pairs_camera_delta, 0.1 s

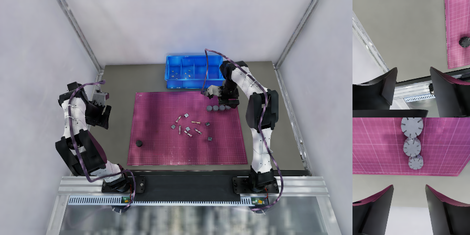R 300 -84 1035, 4 51 86, 0 -86 51, 61. L -364 32 927, 12 26 96, 96 21 -18, 62. Camera 957, -4 -48 -88

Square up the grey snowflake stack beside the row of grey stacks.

R: position x=+6 y=-7 z=-30 rotation rx=+1.2 ry=-0.7 rz=-0.3 grip=+1 | L: position x=+0 y=+0 z=+0 rotation rx=+0.1 ry=+0.0 rz=+0.0 grip=+1
